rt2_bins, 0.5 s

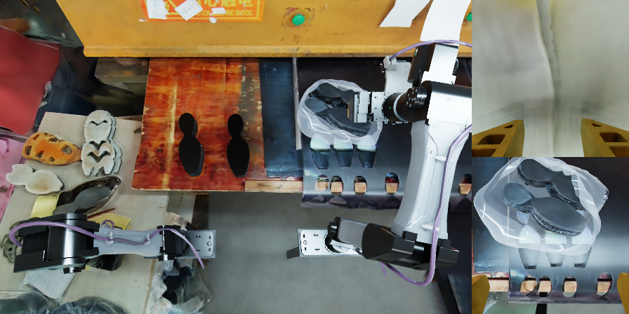R 276 -277 446, 47 -1 -88, -1 -100 1, 93. L -30 478 24, 0 -3 -100, -24 -97 3, 36. Camera -71 46 1064, 35 1 -94, -1 -100 -2

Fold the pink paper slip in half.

0 128 128 128 128 128 128 0 128 128 123 128 128 128 255
